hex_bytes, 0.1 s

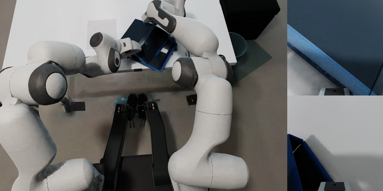R 52 923 817, -39 91 14, 89 34 30, 0. L -97 938 603, 40 88 26, 89 -44 12, 0. Camera 983, -1 93 37, 100 1 0

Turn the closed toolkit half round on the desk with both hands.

8167DD80B7F18127C8FFF7B587482B8088217F6FFF
